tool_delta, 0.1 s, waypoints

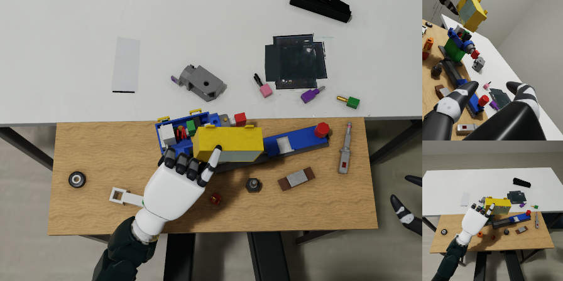R 342 786 151, -82 5 57, 43 -60 67, 35, tips 9 69 189, 24 123 187, 7 87 132, -14 98 127, -34 112 121. L 1 763 207, 65 16 74, 20 -98 4, 66, tips 8 86 191, -3 153 195, 15 94 146, 37 102 140, 57 114 131. Camera 1017, 0 96 29, 100 0 0

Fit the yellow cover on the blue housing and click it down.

R501500500500500499506t500501500i500499500r500500500 L500502499499500500454t500500500i500500500
